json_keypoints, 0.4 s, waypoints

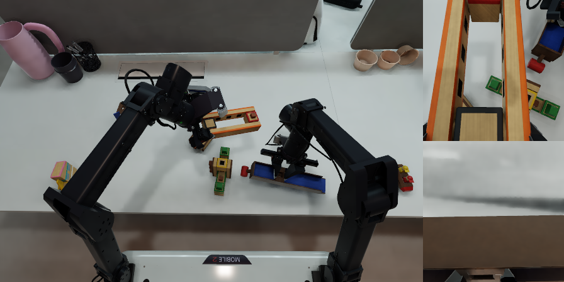R 280 -173 84, -40 22 -89, -18 -97 -16, 28. L 371 44 242, 20 -52 -83, -96 -26 -7, 67. Camera 2 7 865, 46 4 -89, 1 -100 -4
{"right": {"points": [328.0, -200.0, 190.3, 283.9, -149.8, 87.7, 275.4, -196.3, 79.9]}, "left": {"points": [347.1, 107.2, 341.5, 329.6, 33.0, 239.1, 413.3, 56.0, 245.2]}}

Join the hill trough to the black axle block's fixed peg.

{"right": {"points": [319.3, -200.6, 171.9, 269.2, -166.3, 68.0, 265.6, -185.8, 65.2]}, "left": {"points": [346.4, 107.7, 340.1, 349.8, 38.7, 239.3, 394.2, 50.9, 243.1]}}
